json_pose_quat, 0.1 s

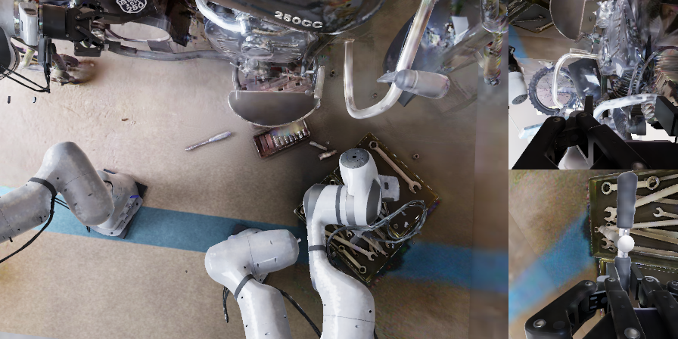R 227 -563 215, -25 -49 -83, 37 75 -55, 19. L 386 254 511, 40 -81 -43, 90 44 0, 68. Camera 76 -234 1447, 13 5 -99, 38 -93 0
{"right": {"position": [0.227, -0.563, 0.215], "rotation": [0.069, -0.220, -0.932, 0.280], "gripper": 0.019}, "left": {"position": [0.386, 0.254, 0.511], "rotation": [0.453, 0.447, 0.718, -0.283], "gripper": 0.068}}

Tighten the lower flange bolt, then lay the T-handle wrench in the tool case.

{"right": {"position": [0.231, -0.561, 0.215], "rotation": [0.081, -0.194, -0.934, 0.289], "gripper": 0.000}}
